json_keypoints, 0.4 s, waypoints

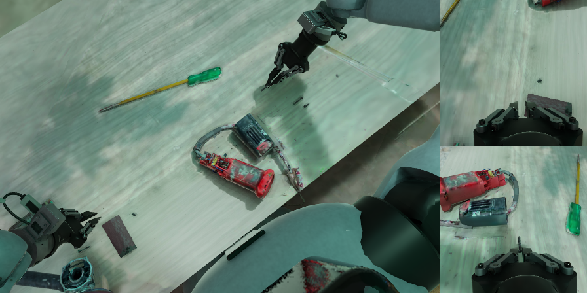R 371 -311 67, 0 63 -77, 100 1 0, 8. L 350 230 76, 6 -38 -92, -99 -16 0, 13. Camera 143 17 1011, 18 -13 -98, -60 -80 0
{"right": {"points": [371.5, -387.0, 160.1, 357.2, -311.3, 67.1, 384.8, -311.0, 67.2]}, "left": {"points": [342.5, 275.5, 187.4, 333.6, 227.8, 76.4, 366.3, 233.0, 76.4]}}

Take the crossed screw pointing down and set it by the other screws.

{"right": {"points": [324.0, -455.2, 119.7, 313.9, -376.0, 29.6, 333.9, -376.0, 29.6]}, "left": {"points": [337.7, 324.6, 172.0, 330.1, 284.1, 58.1, 362.4, 291.2, 58.2]}}
